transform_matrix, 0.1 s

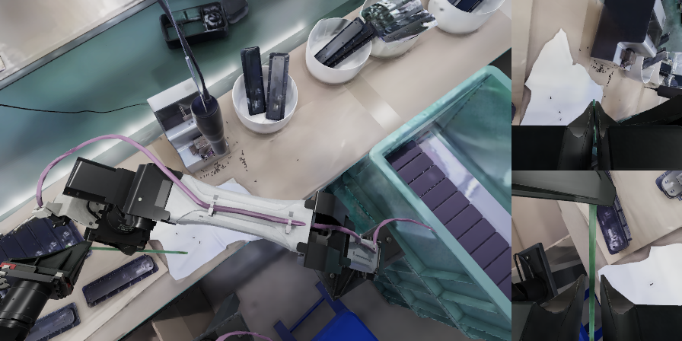R 281 221 189, -8 73 -68, 82 -34 -45, 14. L 323 290 206, 73 -45 -52, 26 -52 81, 1. Camera 153 0 759, 23 -13 -96, -50 -87 0
right matrix: 0.562 0.824 -0.078 0.281 0.598 -0.339 0.726 0.221 0.572 -0.455 -0.683 0.189; gripper: 0.014
left matrix: 0.639 0.257 0.725 0.323 0.722 -0.524 -0.451 0.290 0.264 0.812 -0.520 0.206; gripper: 0.001

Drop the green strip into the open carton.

right matrix: 0.562 0.824 -0.077 0.281 0.598 -0.339 0.727 0.221 0.572 -0.454 -0.683 0.189; gripper: 0.040
left gripper: 0.000
